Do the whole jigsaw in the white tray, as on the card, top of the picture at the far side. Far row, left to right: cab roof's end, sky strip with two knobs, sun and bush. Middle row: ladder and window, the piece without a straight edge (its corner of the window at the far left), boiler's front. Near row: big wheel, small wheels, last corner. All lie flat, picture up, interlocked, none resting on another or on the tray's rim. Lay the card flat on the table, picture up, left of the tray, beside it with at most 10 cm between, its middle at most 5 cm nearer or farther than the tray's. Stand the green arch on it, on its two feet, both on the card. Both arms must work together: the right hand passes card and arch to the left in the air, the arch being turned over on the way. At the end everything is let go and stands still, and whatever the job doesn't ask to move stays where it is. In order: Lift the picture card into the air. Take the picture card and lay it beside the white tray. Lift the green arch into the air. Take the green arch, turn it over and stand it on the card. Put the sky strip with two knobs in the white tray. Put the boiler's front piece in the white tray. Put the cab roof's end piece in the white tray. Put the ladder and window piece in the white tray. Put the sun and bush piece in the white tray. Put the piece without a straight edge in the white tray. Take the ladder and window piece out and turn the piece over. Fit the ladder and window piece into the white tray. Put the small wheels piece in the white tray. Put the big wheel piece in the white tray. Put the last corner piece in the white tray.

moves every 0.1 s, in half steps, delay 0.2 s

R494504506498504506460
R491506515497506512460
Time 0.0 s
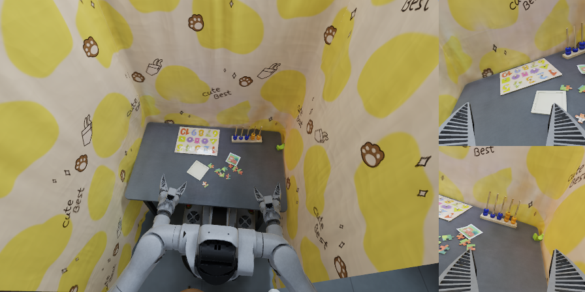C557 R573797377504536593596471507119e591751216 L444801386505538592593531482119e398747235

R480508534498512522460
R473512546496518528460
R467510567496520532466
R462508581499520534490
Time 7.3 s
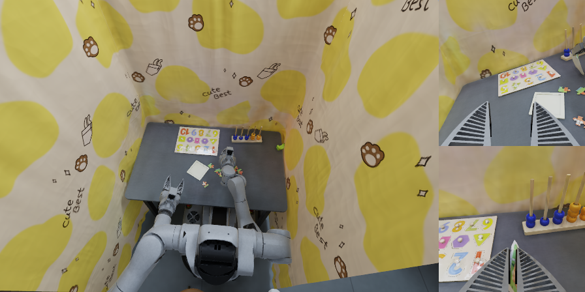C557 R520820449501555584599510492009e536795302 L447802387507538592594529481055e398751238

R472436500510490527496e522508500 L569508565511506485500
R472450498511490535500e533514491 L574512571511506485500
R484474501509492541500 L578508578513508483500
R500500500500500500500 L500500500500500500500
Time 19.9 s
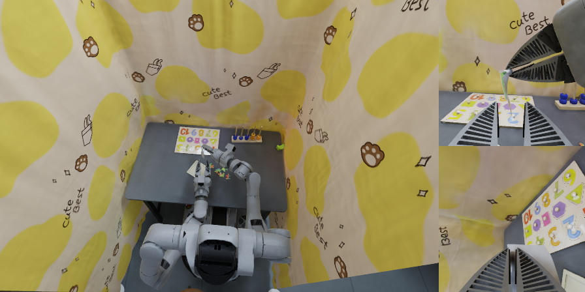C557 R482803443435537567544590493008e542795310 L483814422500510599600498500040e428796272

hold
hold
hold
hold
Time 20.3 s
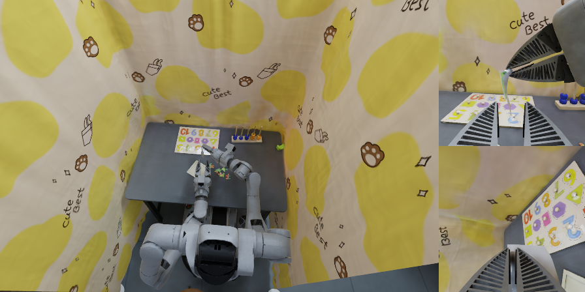C557 R482803443435537567544590493008e542795310 L483814422500510599600498500040e428796272

hold
hold
hold
hold
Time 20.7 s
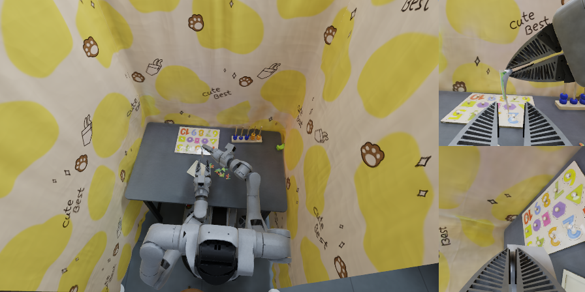C557 R482803443435537567544590493008e542795310 L483814422500510599600498500040e428796272

hold
hold
hold
hold
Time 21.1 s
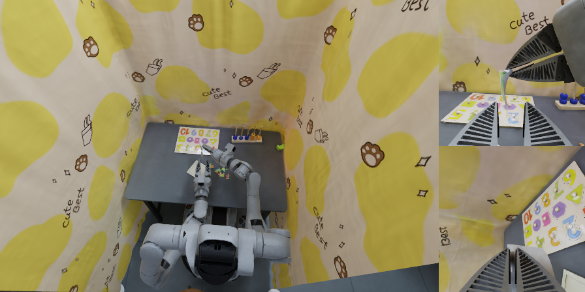C557 R482803443435537567544590493008e542795310 L483814422500510599600498500040e428796272

hold
hold
hold
hold
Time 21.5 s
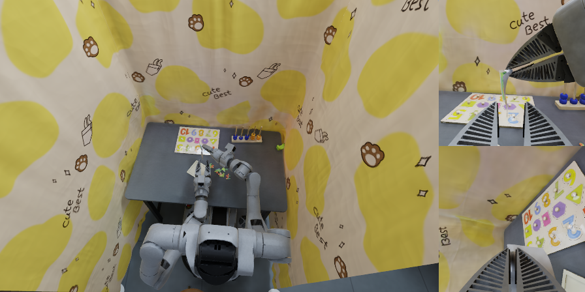C557 R482803443435537567544590493008e542795310 L483814422500510599600498500040e428796272

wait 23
L496500502
L494502504502500500500
L491504515
L492504525
L493502535
L495502538502500498500
L497504538
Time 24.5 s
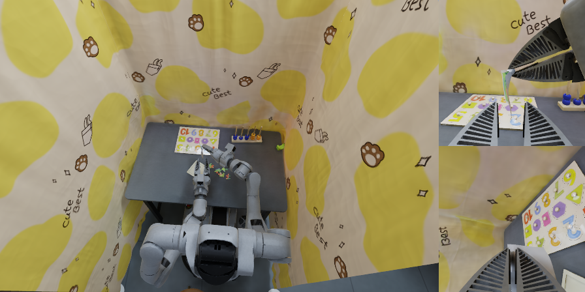C557 R482803443435537567544590493008e542795310 L482814425500509600600498500040e428797275

L499502538
L500500528
L500500520
L499502510500500500495
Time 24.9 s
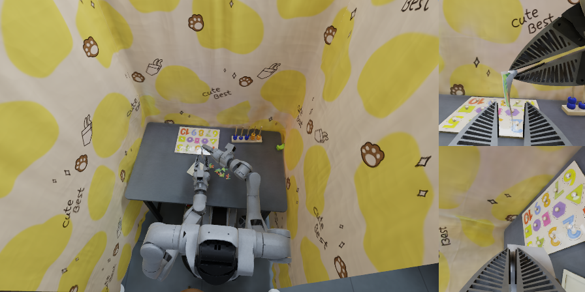C557 R482803443435537567544590493008e542795310 L481815432500508600600498500040e429798280

L500504504498500500495
L500504502498500500492
L500502500500500498492
L500500500500500498492
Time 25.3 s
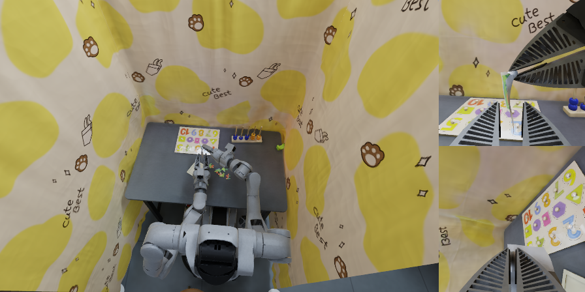C557 R482803443435537567544590493008e542795310 L481815434500508600600498500035e429799282

L500500500500500498492
L500502500500500500492
L500502500500500500492
L500500500500500500493
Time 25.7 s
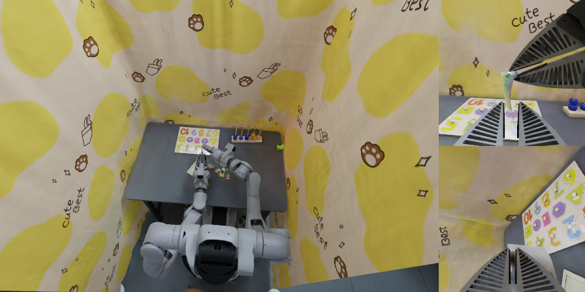C557 R482803443435537567544590493008e542795310 L481815434500508600600498500021e429799282

L500498500500500500494
L500500500500500500495
L500500500500500500495
L500500500500500500495
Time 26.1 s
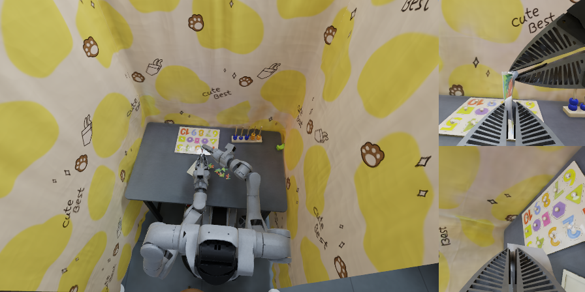C557 R482803443435537567544589493008e542795310 L481815434500508600600498500010e429799282

L500500500500500500495
L500500500500500500506
hold
hold
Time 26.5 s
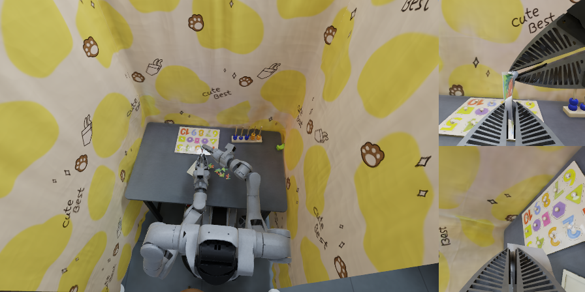C557 R482803443435537567544589493008e542795310 L481815434500508600600498500009e429799282

hold
R500500500500500500523
R500500500500500500523
R500500500500500500513
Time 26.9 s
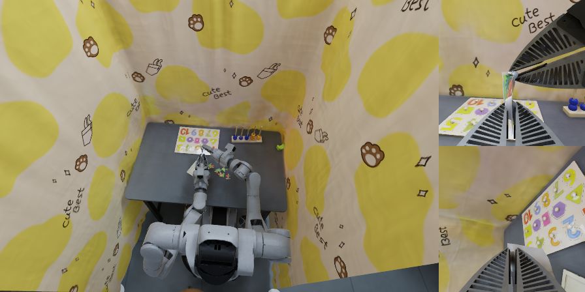C557 R482803443435537567544589493008e542795310 L481815434500508600600498500009e429799282

hold
hold
hold
hold
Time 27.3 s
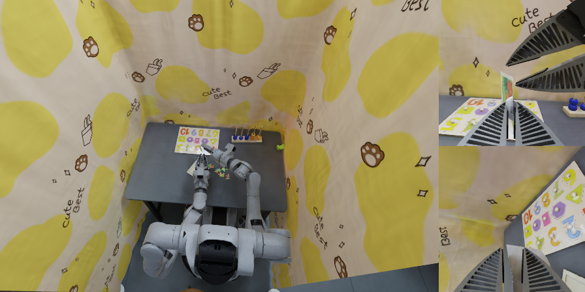C557 R482803443435537567544589493029e542795310 L481815434500508600600498500009e429799282

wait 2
R504498496 L498502500
R507496491 L496502498
R517494483 L484502495
R524494476 L473502492
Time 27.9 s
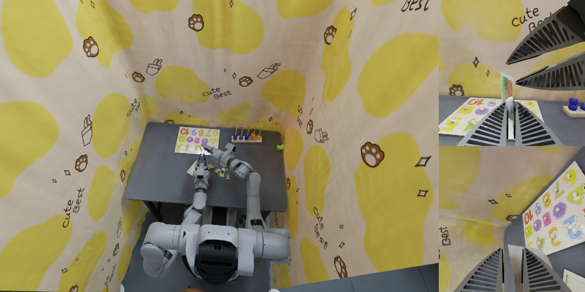C557 R482802443435537567544590493029e543795310 L481815434500508600600498500009e429798281

R530496476498502498509e527514480 L459506487498502506500
R535500479498504498509e530516476 L449508484497506514500
R544510493500510498505 L438512481494514533500
R548514500500516498500 L432516477493518547500
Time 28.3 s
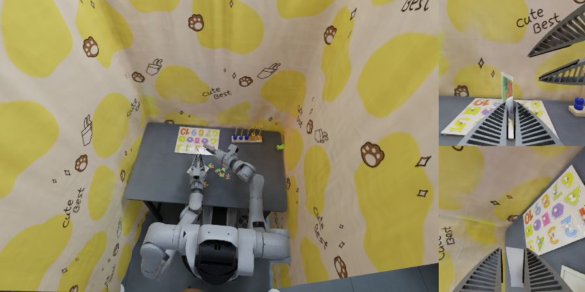C557 R486799439436537567544590493035e545796307 L474815433500508600600501500009e424796279

R561520507500522498500 L428518475491524561500
R569520511502524500500 L426518473489528571500
R579524514502526498500 L424518472488532581500
R585528516502528494500 L428520471486534585500
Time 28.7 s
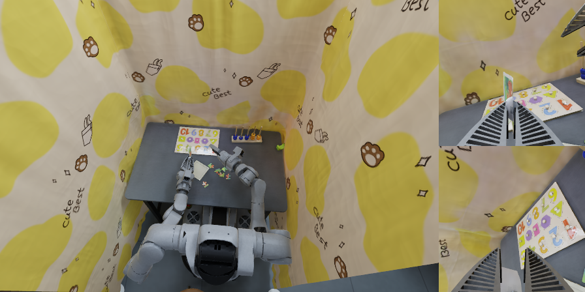C557 R497800440444537575544589489037e546798301 L459816430510515598593534486009e405785276

R596528517503530492500 L432520473486534585500
R602528518503532490500 L436522471488534585500
R608530518501530486500 L444524472488534579500
R610530518501528482500 L452528474485530573500
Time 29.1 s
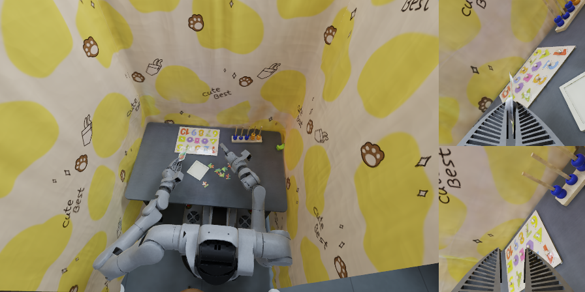C557 R515805444463537585545587482037e545799294 L442818426518530594553577465009e384761280

R616530521500528478500 L466532472489524561500
R618530523498526476500 L476536474490520551500
R616534523494524472500 L486540475492514533500
R622530525492524471500 L494540478495508518500e500504502
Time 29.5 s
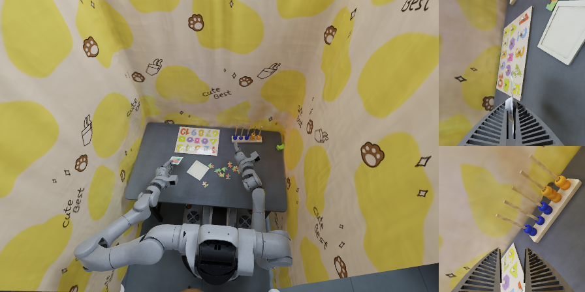C557 R538810449486540591552581473037e546800291 L432821423517545588505588453009e377742287

R620524527490522469500 L495544480499504508500e503524490
R622524527487520467500 L495536486
R618520527485518465500 L495536488
R614522526481518465500e495484565 L497536486
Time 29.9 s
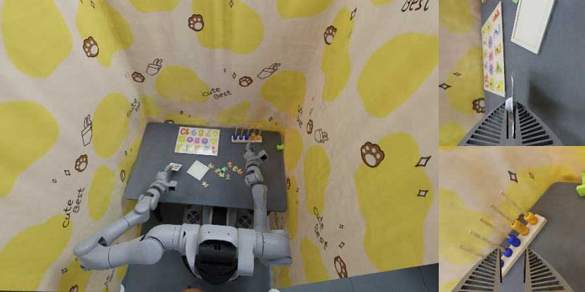C557 R562817454510546588563566459037e549799297 L431830418516550585492586450009e376740288

R606520524480516467500e481478570 L497532488
R590520523478516470500 L497530490e505526486
R584516522478516470500 L496520494e507526483
R578514520480516471500 L496516496
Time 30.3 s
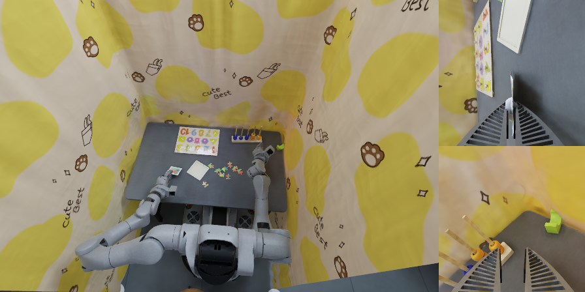C557 R586822458533552579570543442037e550796309 L430838414516550585492587451009e377744288

R574518521480516473500e475462566 L500508498500500502515
R570522521480514473500e467456567 L500500502502500502515
R540530521483510481500 L500496502502500502510
R537528517485510483500 L498496502
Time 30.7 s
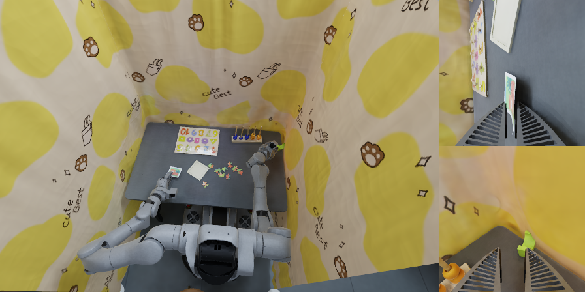C557 R603826461554554565568518429037e549791322 L430842413516550585492587451018e378747286

R533522514489510485500 L496496500
R521516512491506489500e481466538 L496498496
R513512507495504492500e478474524 L497502482
R494512506 L496500472
